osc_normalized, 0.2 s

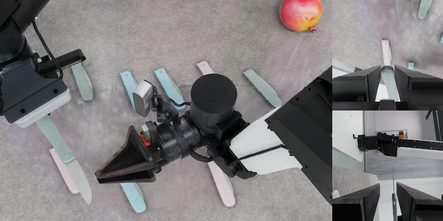R 173 59 121, -46 89 -2, 5 5 100, 25. L 264 156 138, -18 -8 -98, 44 -90 0, 20. Camera 2 -15 723, 41 -2 -91, -1 -100 2

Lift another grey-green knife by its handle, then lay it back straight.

[0.029, -0.072, 0.010, 0.005, 0.008, -0.095, 0.44, -0.006, -0.009, -0.006, 0.011, 0.000, 0.052, 1.00]
